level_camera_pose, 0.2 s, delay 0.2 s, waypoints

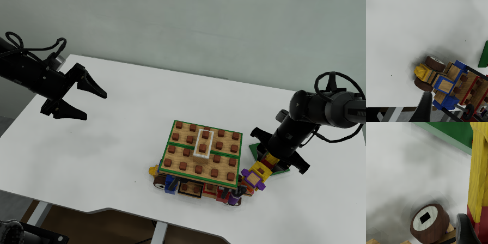R 217 545 246, -14 98 -12, 70 1 -72, 32. L -218 418 344, 64 77 6, 71 -62 33, 73. Camera 643, 0 82 57, 100 0 0
R554636311486598488570501428032 L445604336564577506571438533073

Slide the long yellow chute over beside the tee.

R556636311488599488573501431025 L445604336564576506571438533073
